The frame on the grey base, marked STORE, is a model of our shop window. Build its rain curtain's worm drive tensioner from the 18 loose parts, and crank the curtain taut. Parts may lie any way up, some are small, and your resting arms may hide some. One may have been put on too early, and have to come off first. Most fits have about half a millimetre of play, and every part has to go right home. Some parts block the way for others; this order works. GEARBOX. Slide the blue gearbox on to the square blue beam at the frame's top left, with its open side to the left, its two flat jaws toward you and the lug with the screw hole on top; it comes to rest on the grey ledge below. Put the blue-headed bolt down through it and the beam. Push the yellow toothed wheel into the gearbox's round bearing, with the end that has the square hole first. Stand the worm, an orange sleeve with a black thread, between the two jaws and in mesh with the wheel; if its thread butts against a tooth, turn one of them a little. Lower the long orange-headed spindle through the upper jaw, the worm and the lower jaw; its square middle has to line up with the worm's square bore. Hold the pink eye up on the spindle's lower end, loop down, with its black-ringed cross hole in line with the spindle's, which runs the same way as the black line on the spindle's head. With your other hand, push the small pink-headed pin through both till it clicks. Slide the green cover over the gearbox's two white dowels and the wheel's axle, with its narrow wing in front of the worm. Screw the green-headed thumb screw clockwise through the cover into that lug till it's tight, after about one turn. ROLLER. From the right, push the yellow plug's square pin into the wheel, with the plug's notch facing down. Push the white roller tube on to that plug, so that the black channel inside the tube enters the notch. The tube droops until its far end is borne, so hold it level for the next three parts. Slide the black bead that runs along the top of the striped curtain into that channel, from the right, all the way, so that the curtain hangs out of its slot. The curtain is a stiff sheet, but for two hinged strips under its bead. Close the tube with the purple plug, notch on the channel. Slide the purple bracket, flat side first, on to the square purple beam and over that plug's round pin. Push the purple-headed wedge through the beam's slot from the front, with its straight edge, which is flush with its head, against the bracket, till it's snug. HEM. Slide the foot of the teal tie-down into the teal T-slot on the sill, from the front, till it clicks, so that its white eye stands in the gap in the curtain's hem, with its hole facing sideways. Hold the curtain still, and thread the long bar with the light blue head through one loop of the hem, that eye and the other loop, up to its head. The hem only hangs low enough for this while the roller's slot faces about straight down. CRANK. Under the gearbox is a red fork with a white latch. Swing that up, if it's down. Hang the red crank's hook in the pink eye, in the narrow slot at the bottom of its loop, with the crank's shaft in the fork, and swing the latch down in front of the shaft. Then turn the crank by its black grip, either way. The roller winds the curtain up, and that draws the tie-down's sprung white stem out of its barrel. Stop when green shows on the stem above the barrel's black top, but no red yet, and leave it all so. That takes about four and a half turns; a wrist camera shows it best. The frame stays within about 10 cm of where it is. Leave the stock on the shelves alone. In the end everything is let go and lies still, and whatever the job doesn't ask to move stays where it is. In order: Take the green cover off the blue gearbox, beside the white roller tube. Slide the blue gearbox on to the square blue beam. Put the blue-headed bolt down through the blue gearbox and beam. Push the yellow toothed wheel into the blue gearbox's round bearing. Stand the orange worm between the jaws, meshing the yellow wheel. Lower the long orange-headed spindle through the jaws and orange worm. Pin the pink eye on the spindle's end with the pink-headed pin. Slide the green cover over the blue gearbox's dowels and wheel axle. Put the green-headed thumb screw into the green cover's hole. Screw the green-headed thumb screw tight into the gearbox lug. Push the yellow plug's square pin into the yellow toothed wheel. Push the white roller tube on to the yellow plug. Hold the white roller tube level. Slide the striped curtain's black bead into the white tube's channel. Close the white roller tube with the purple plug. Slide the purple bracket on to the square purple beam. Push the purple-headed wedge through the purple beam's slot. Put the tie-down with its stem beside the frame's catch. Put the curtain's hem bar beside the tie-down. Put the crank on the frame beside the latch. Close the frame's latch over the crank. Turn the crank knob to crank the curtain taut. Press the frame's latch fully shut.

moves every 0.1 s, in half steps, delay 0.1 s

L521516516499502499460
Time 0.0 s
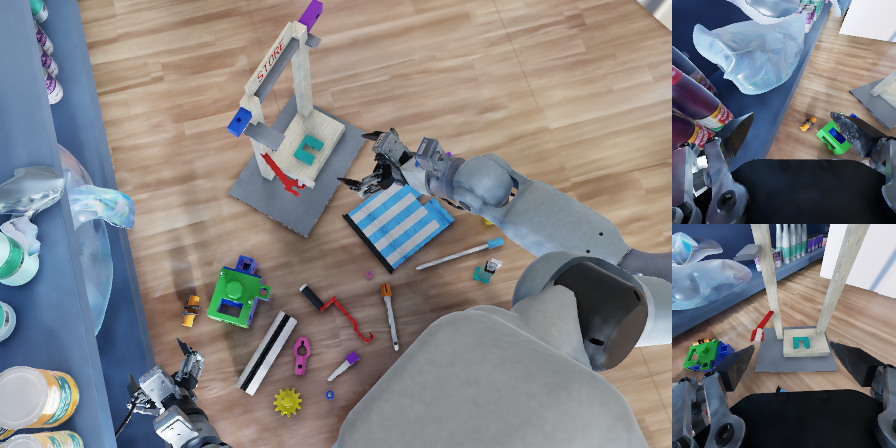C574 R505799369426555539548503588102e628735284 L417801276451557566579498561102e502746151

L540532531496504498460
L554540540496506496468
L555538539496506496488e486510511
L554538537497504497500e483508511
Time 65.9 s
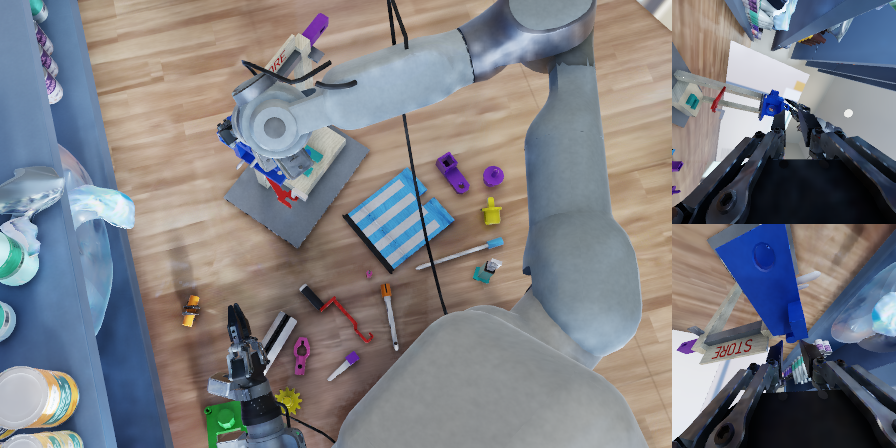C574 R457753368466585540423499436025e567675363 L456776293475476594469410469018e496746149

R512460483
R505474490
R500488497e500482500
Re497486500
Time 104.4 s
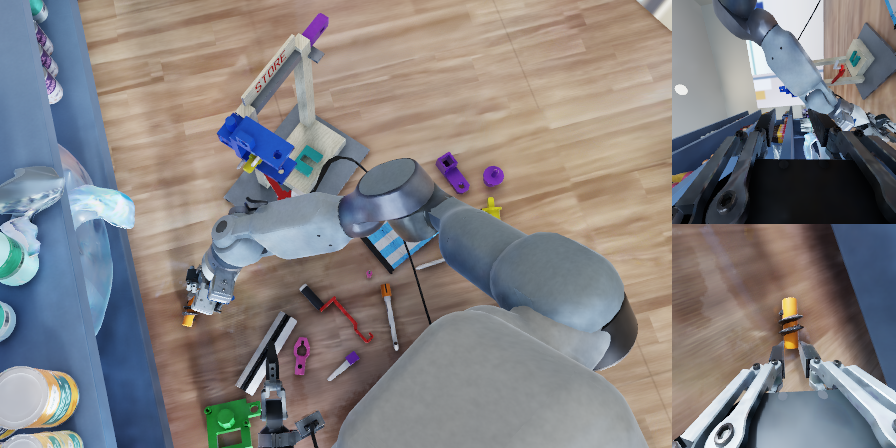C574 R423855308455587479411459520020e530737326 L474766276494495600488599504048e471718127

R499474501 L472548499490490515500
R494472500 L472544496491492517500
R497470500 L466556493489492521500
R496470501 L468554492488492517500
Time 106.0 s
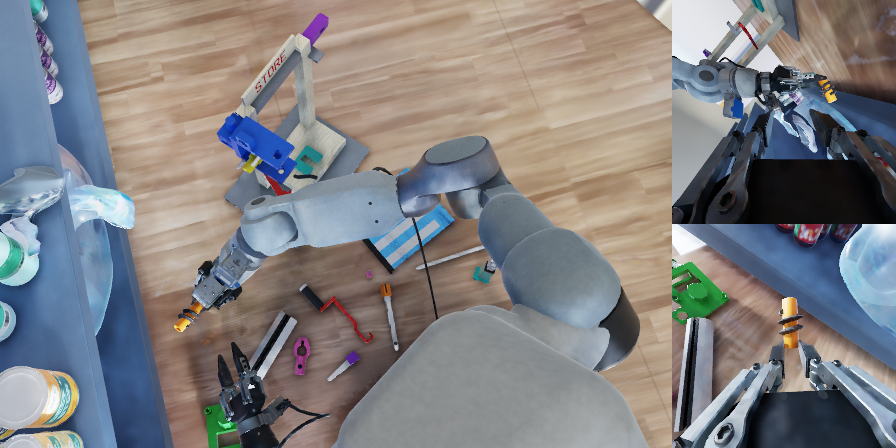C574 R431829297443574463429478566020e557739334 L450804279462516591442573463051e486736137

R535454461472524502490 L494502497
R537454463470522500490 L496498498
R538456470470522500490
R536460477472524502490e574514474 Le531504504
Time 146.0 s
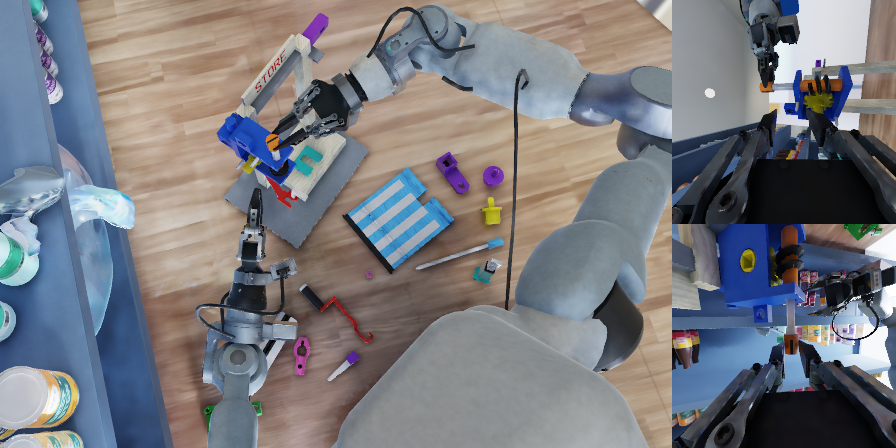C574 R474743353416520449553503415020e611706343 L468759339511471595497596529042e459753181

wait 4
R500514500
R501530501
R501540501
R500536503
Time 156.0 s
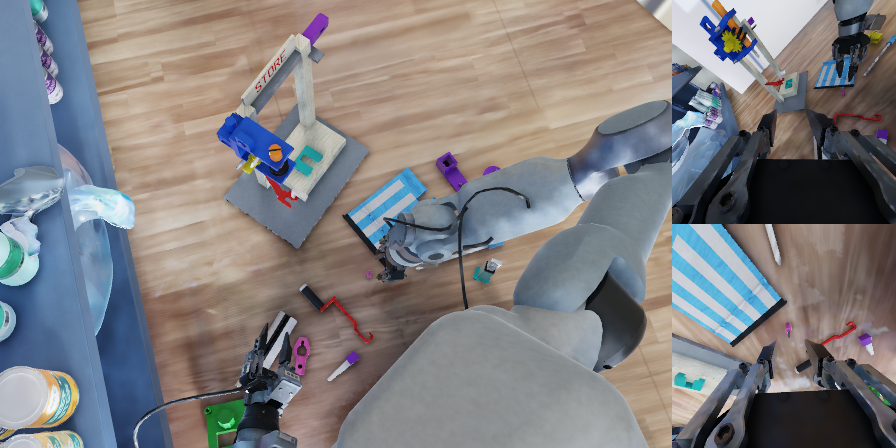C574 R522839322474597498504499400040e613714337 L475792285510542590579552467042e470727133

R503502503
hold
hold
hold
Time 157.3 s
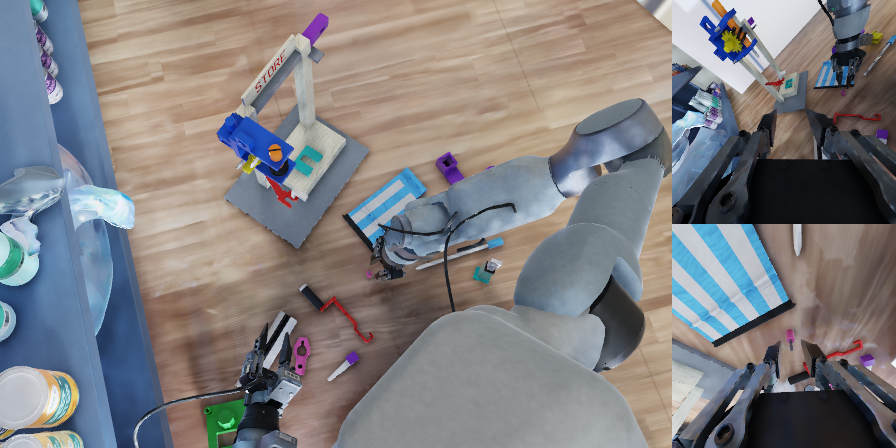C574 R520850323474596493524499403029e607717339 L475792285510542590579552467042e470727133

R494520500
R496512498
R496510498
R496512498
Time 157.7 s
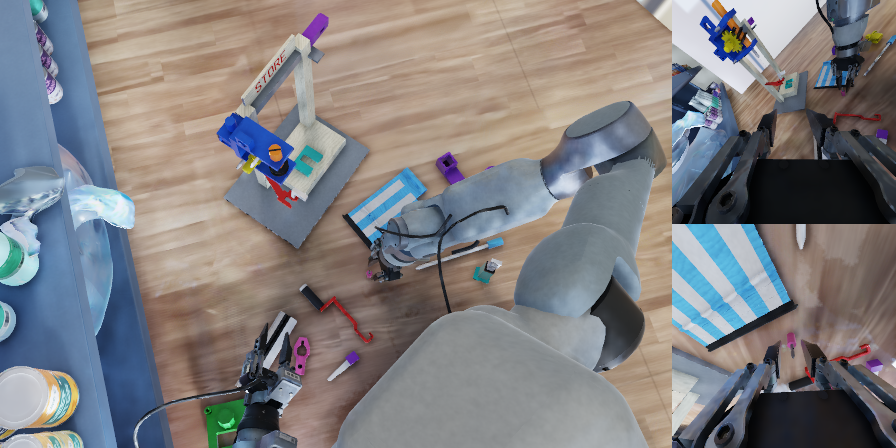C574 R519853323474596493523500403029e604719340 L475792285510542590579552467042e470727133

R494516497
R494516497e481506506
R497512497e483502508
R497506500
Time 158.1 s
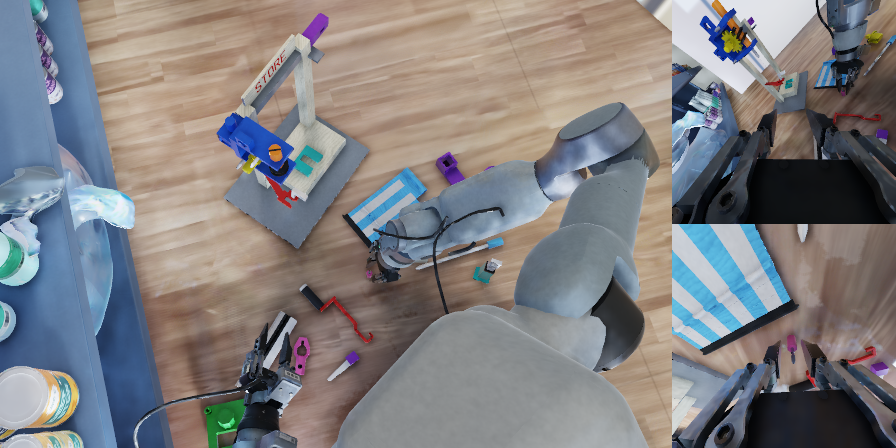C574 R518856323474596493523500403029e602721340 L475792285510542590579552467042e470727133

hold
hold
hold
hold
R499500499500500500471
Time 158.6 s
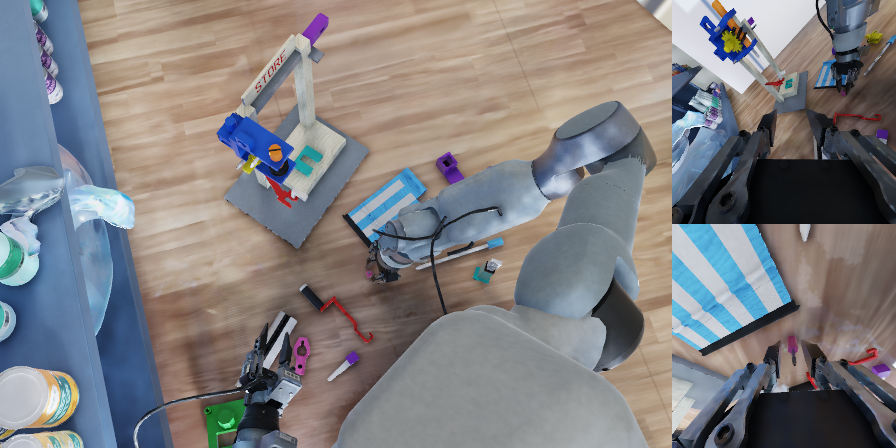C574 R518856323474596493524500403029e602721340 L475792285510542590579552467042e470727133

R500500500500500500471
R500500500500500500481
R500500500500500500488
R500500500500500500488
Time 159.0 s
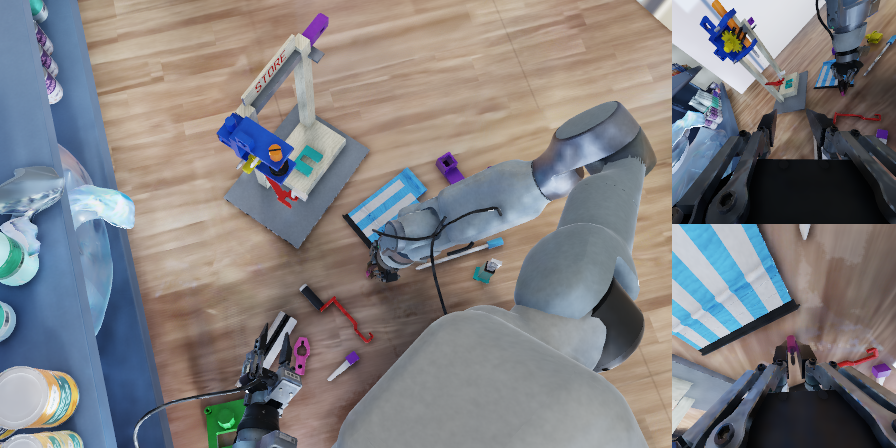C574 R518856323474596493524500403012e602720340 L475792285510542590579552467042e470726133

R500500500500500500488
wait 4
R500486500 L500470506511498506488
R500474500 L500438511522496512488
R499474501 L503442509521498511491
R496474501 L503442509518498510500
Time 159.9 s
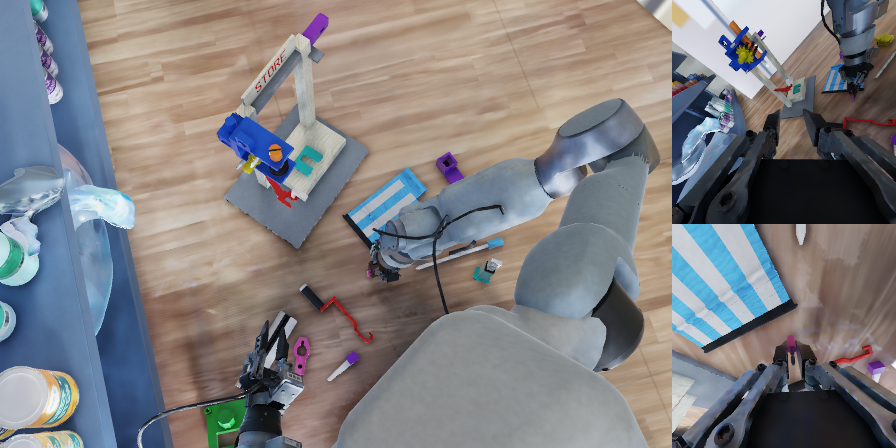C574 R518853323474596493524500403012e603719341 L475784286507532594576560474030e472725131

R499472501 L498432510519498512500
R497472503 L501428510521498511500
R506458497490502510490e522454515 L498422518525498515500
R512440492478502521490e542432513 L498412527528498518500
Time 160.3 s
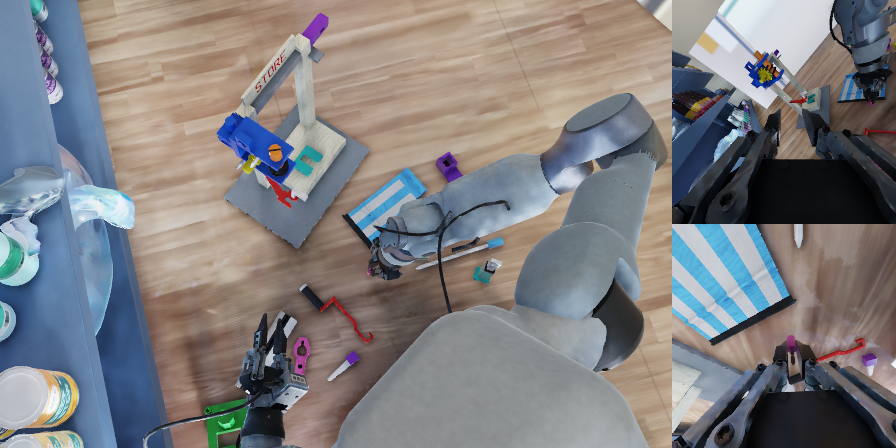C574 R518847321471595490523497403012e606714342 L474771289503519598569570484030e473725131

R511432498478502521490 L497426544526496516500
R493430493481502518490 L497448555524498516500e529554536
R480436491484500518490 L497466552519498515500
R475436496487502515490 L495484530510498507500
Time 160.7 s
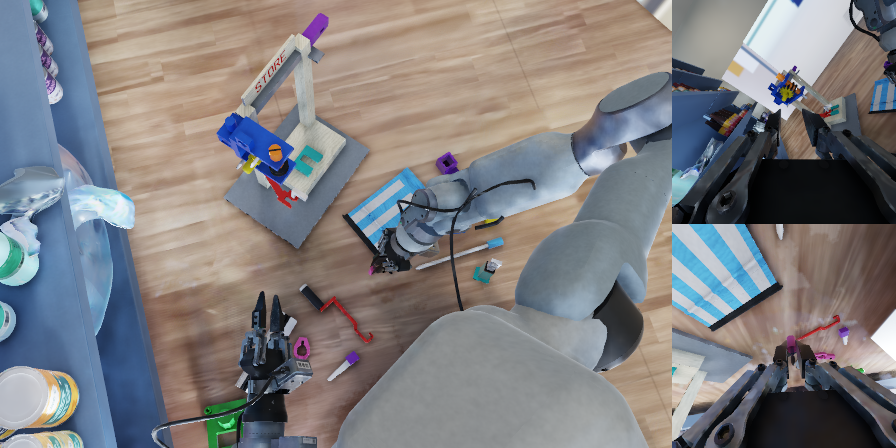C574 R518833320458588477523486404012e612703343 L473759298500503600560580498030e477730134

R470434498487502515490 L501494510
R463430493488500517490
R463434496490502515490
R462434495488502514490
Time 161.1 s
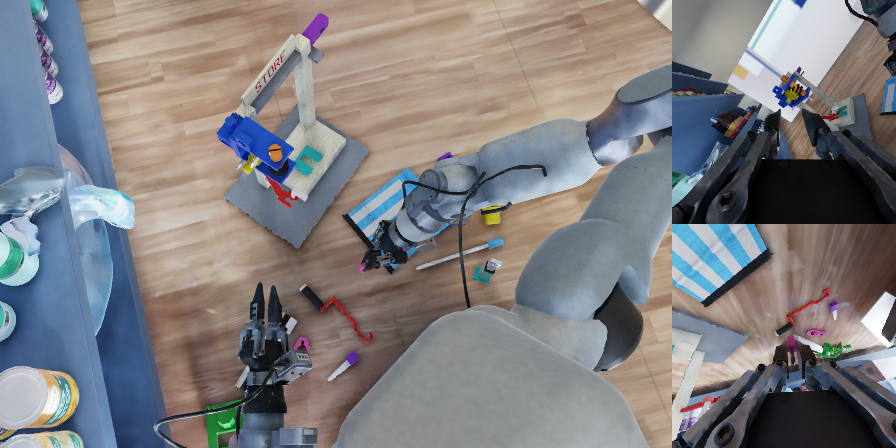C574 R512821319449581470524480405012e615698343 L473759299500502600560580499030e478733136

R461434496488500514490
R459434497491500514490
R456434497491500514490
R456434494491500514490
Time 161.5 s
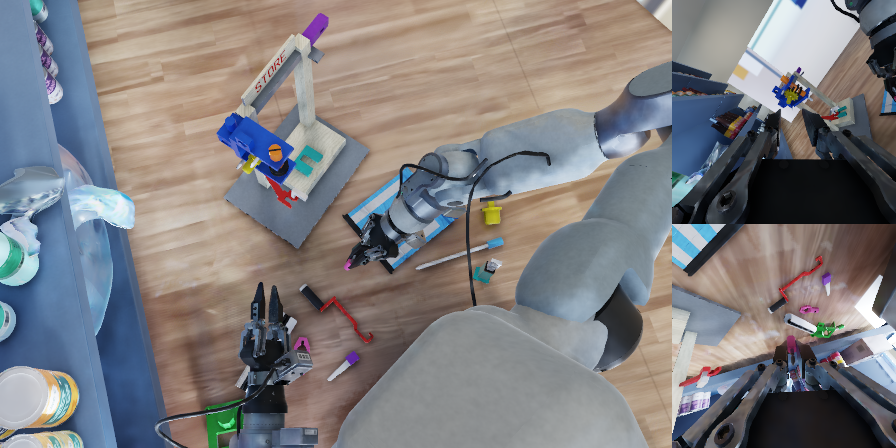C574 R504808317442573464525474407012e617694343 L473759299500502600560580499030e478733136

R456434497494502514490
R458436496494500514490
R456436494491500514490
R455436496492500515490
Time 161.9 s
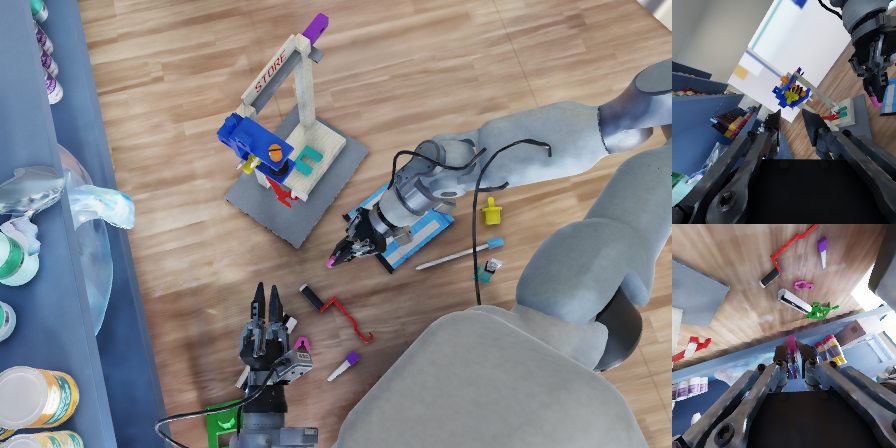C574 R495796316435565461527471408012e617693343 L473758299500502600560580499030e478733136

R456436497494500514490
R458436496494500514490
R458436496492500515490
R456436494492500515490
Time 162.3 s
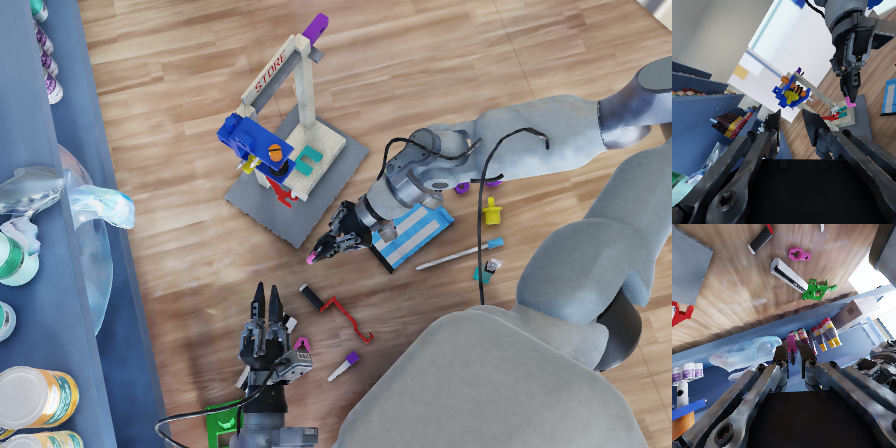C574 R487783315429556458530469410012e617692344 L473758299500502600560580499030e478733136

R456438494494498517490
R456434492494498520490
R462438495492498518490
R468446495494498514490e500514497
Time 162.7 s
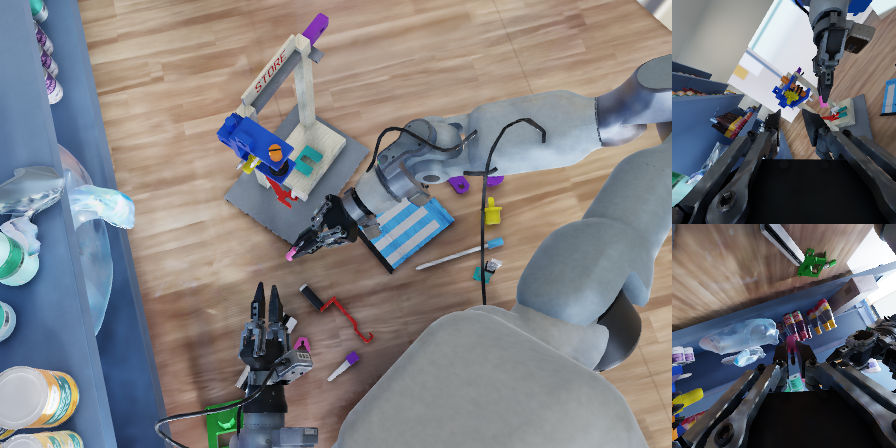C574 R479771314423545454534468412012e616693344 L473758299500502600560580499030e478733136

R473460498495500513490e499514496
R482468495495500513490
R489474494494498511490
R490478498495498510490
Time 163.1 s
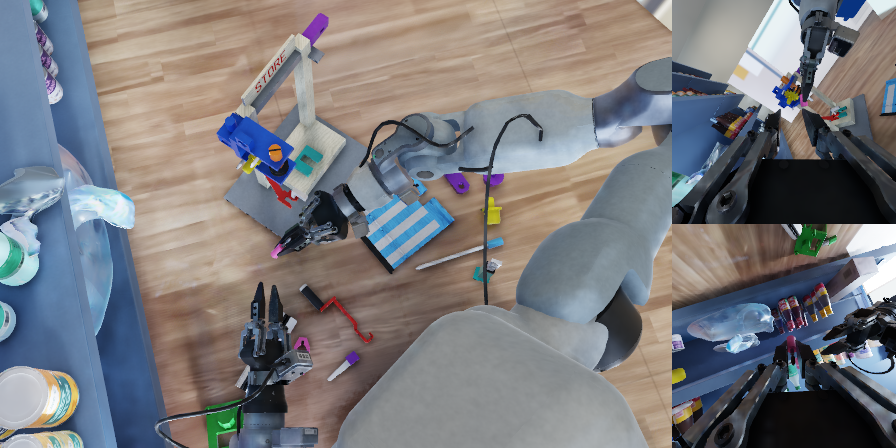C574 R474764313420536452538468413012e616695344 L473758299500502600560580499030e478733136

R492482500497500508490
R493484498498500507490
R494486497497500506490
R494486497497498506490
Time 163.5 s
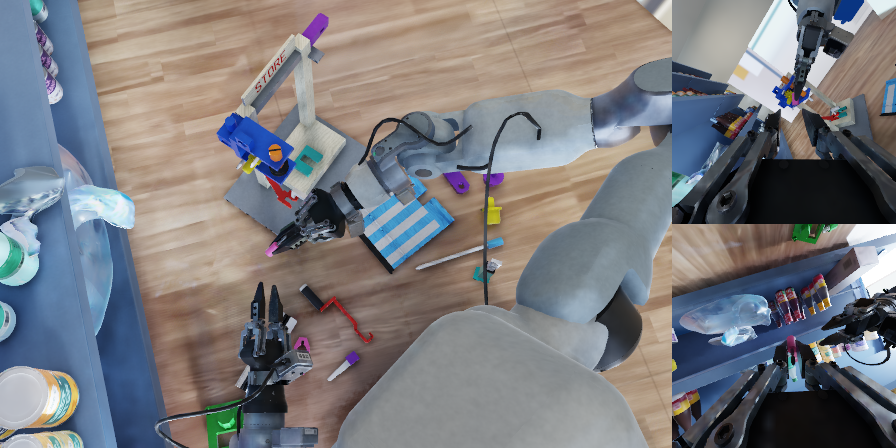C574 R473760313418531452539469413012e615696344 L473758299500502600560580499030e478733136

R494486497497498506490
R494490500497500506490
R497494500
hold
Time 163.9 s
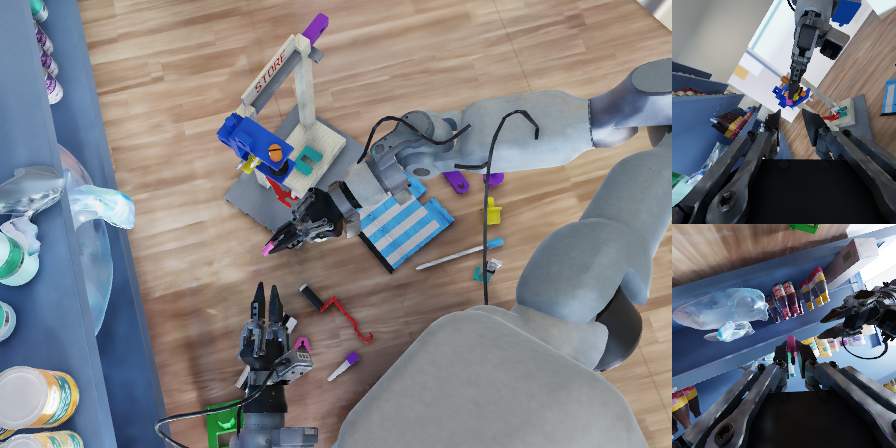C574 R472759313417527451541469414012e615696344 L473758299500502600560580499030e478733136

hold
hold
L498500524501502501500
L497500544
L496502545500504503500
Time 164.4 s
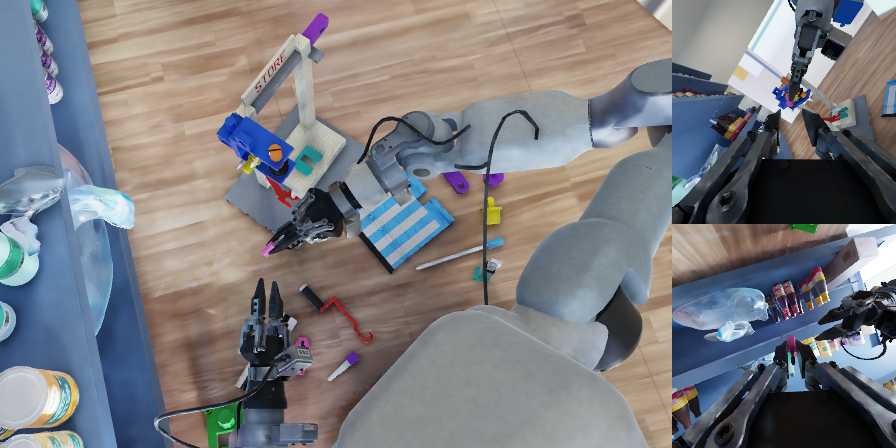C574 R472758313417527451541469414012e615696344 L473758303501501600560580499030e478736139

L497504535
L498502530
L499502525
L500504514
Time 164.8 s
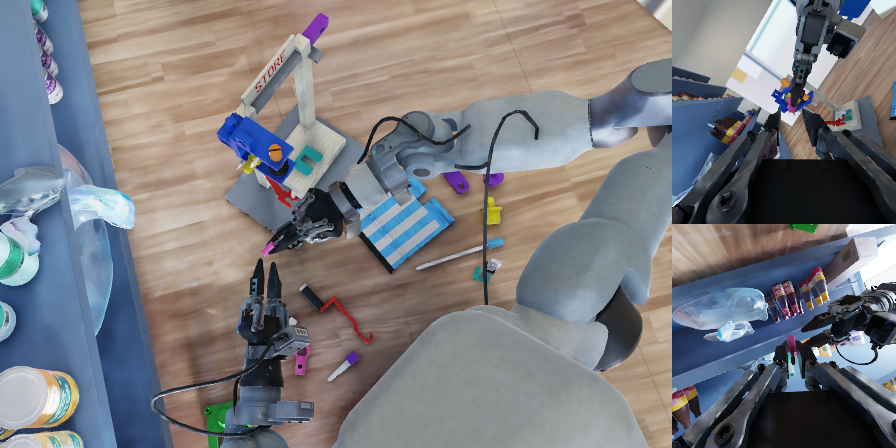C574 R472758313417527451541469414012e615696344 L473758309502501600559581498030e478741145

L500504511
L501506513
L500504514
L500504514
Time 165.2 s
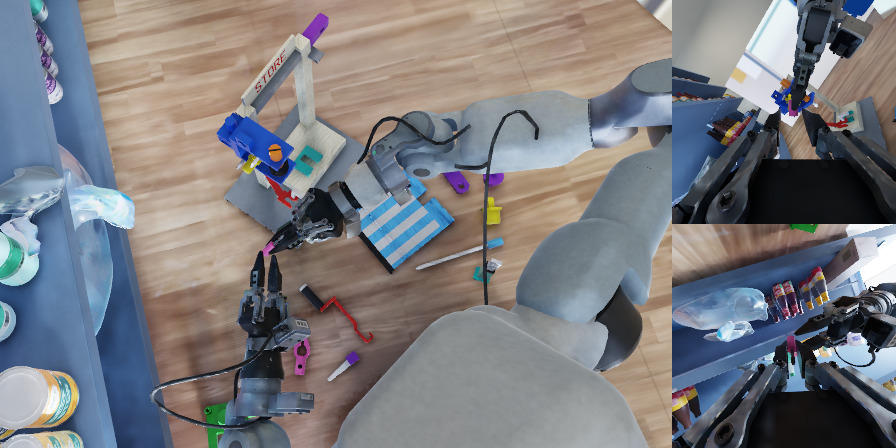C574 R472758313417527451541469414012e615696344 L473758312502501600559581498030e478743147

L500504514
L500504511
L498506504
L500506500
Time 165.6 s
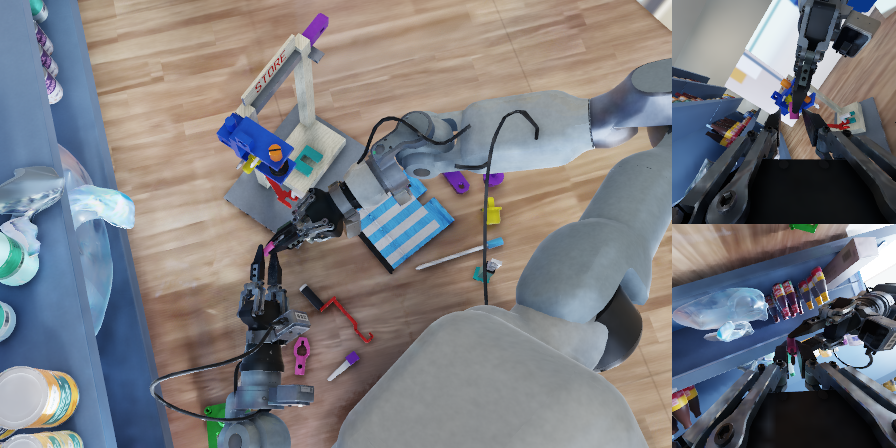C574 R472758313417527451541469414012e615696344 L473758314502501600559581498030e478744149

L500504500
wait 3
L500502500500500500471
L500502500500500500471
L500500500500500500481
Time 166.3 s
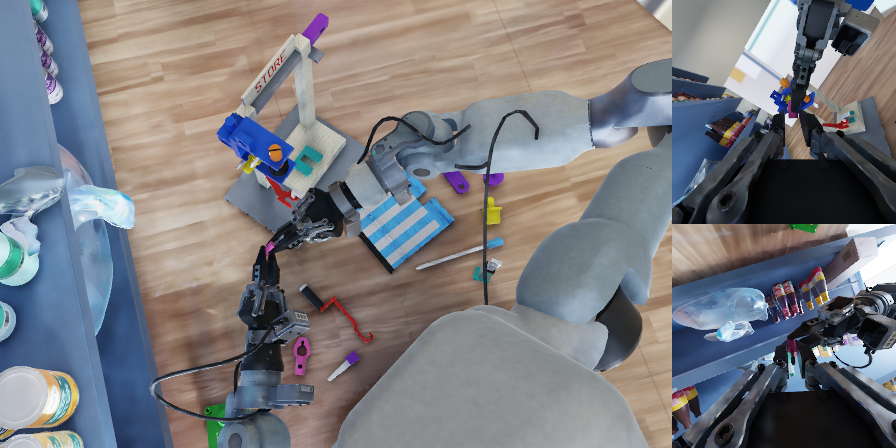C574 R472758313417527451541469414012e615696344 L473759314502501600559581497012e478745149

L500498500500500500489
L500498500500500500489
L500498500500500500489
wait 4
R500502500500500500514
R500502500500500500512
R500502500500500500510
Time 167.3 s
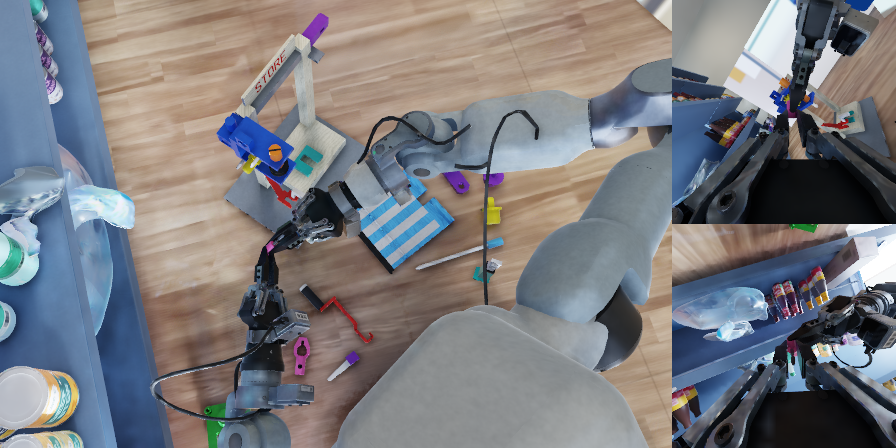C574 R472758313417527451541469414021e615696344 L473759314502502600559581497012e478745149

hold
hold
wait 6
R519494512
R535488519
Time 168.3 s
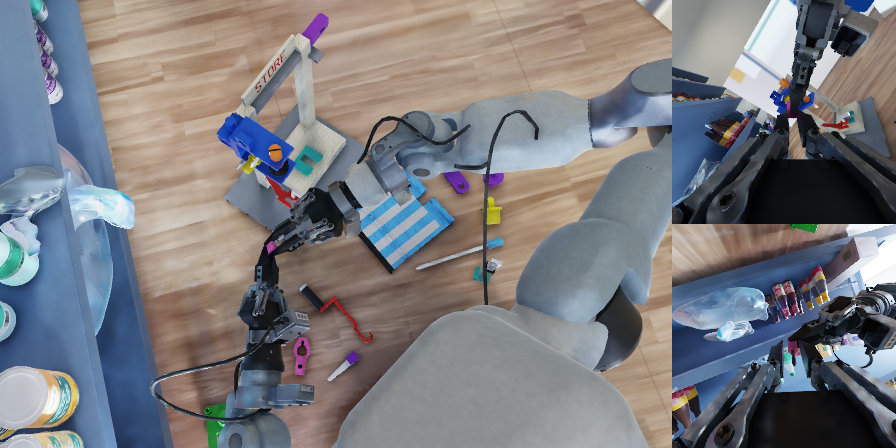C574 R473758313417527450541468415023e616695344 L473758314502501600559581498012e478745149

R535488525
R518490513
R514488512
R515488513
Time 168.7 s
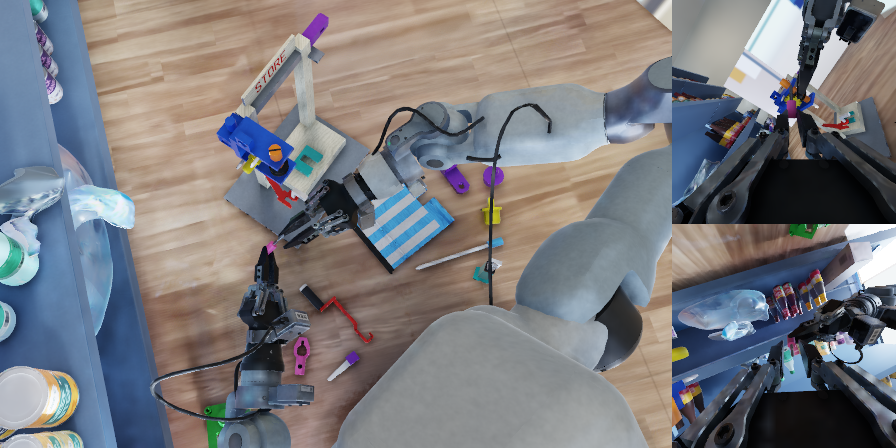C574 R479757316418527450541468414023e619691343 L473758314502501600559581498012e478745149

R515488513
R512490510
R511490512
R510490510
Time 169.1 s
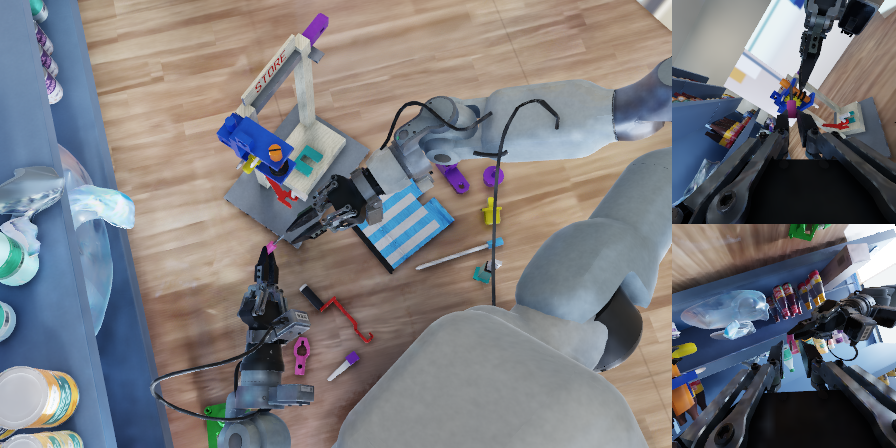C574 R482756318418527450541468414023e620688342 L473758314502501600559581498012e478745149

R511490512
R510490510
R504492510
R500494506
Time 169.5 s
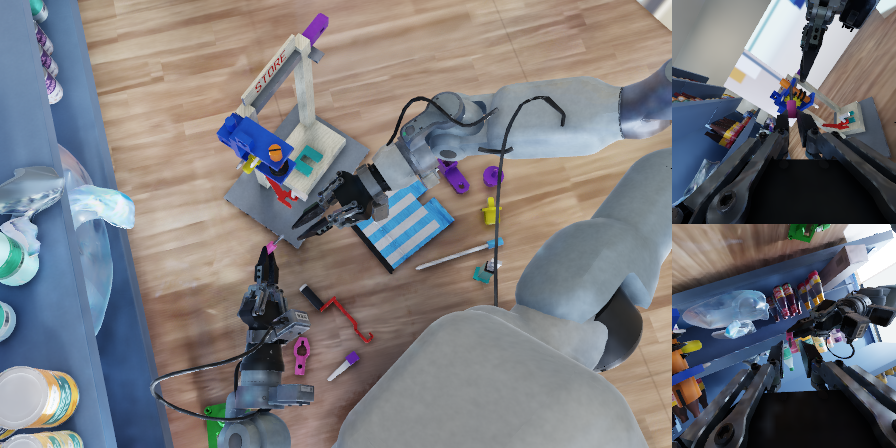C574 R484755319418527450541468414023e621686342 L473758314502501600559581498012e478745149

R498494504
R498494504
R498494504
R498494504
R499496501
hold
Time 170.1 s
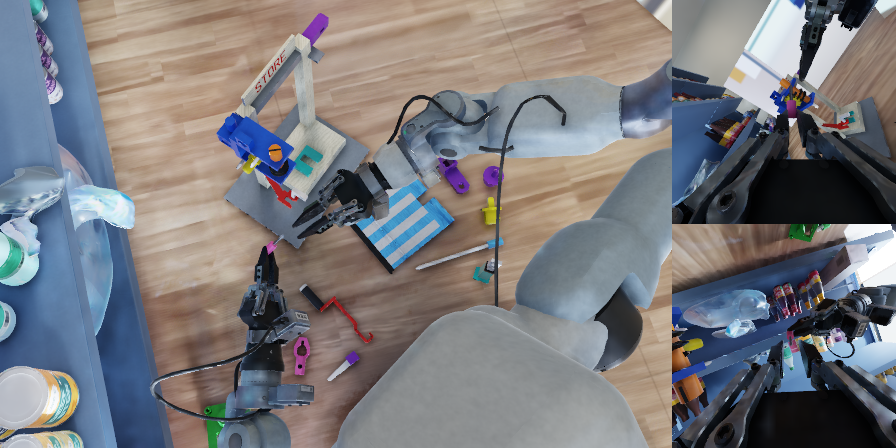C574 R483755320417527451541468414023e621687342 L473758314502501600559581498012e477746151

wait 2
R500522508501502513500 L489516524508504512490
R501546516499502525500 L479530547516506523490
R508554509497502514500 L480532538511504517490
R504546513497506511500 L480534538509504513490
R495532518498510518500 L477532549514508517490
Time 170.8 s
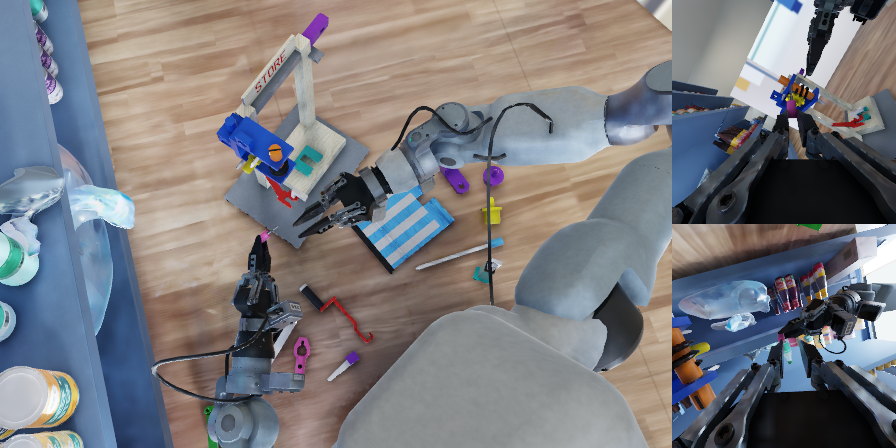C574 R483760323413514453543475413023e618694342 L470763321507492599548588504012e474750159

R497538514495510515500 L473534547511506517490
R497532520497514511500 L470536547511504520490
R489522527497518511500 L474538552514506520490
R491520522495516510500e499538484 L474536549511506517490
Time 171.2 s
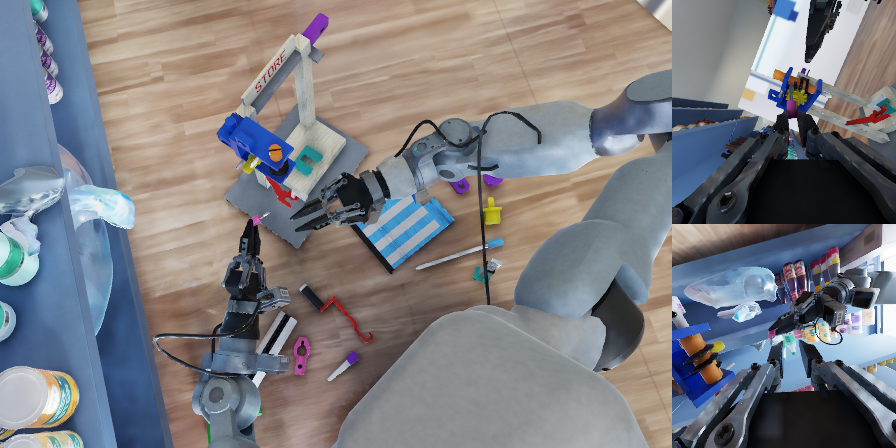C574 R481765327408503461537478410023e617701341 L464769331513484598535593511012e470754172

R491512528497518506500e506532480 L473540550512506519490
R487504539498526504500 L474540554515508522490
R489498532498520504500 L476536545509506516490
R489492527499520499500 L480536543509506519490e452494578
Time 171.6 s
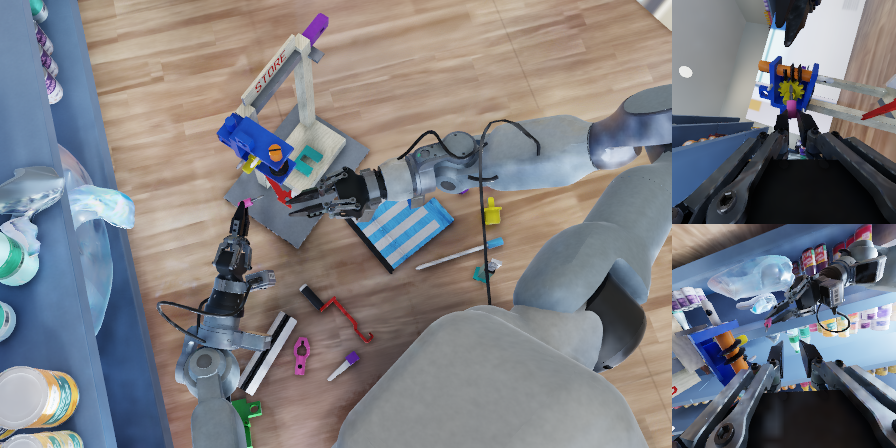C574 R479766333403499475525478406023e618704339 L459775340519477595523596518012e464756188

R486488541499524496500 L489534544513508523490e452488589
R492486527500516497500e516496488 L492530538509506519490
R496494507499506499500e513508485 L496528531508504517490
L505526528511506517490
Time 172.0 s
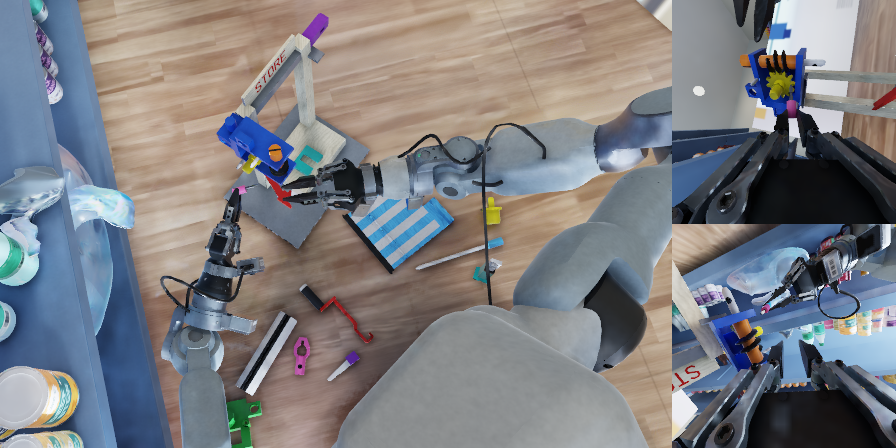C574 R477764340401501487513477404023e619703338 L458779347527472592510596527012e457755202

L505522528511506517490e476484574
R500502497 L499516517505504511490e477484546
R500504497 L508514509503504509490
R500502497e509514486 L515508508505504509490
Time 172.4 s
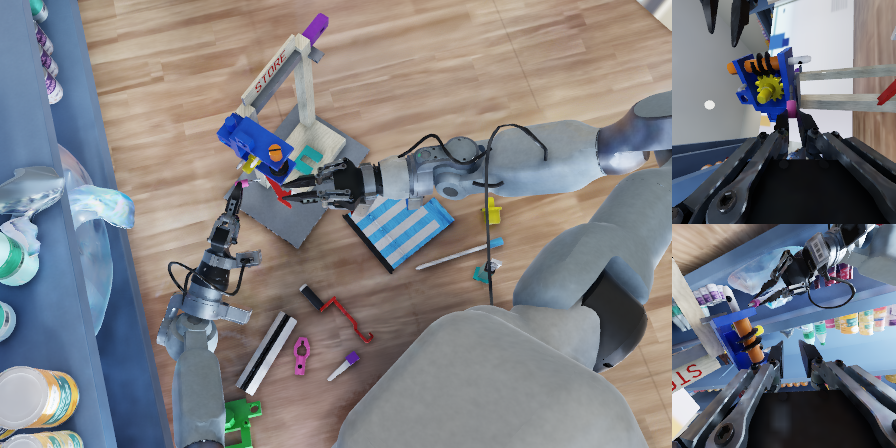C574 R477764340401501487513477404023e620704336 L458782351532469590503595532012e454753213

Re510516482 L520506509507504510490
L514504509505504511490
L514506506504504510490
L515504508505502509490
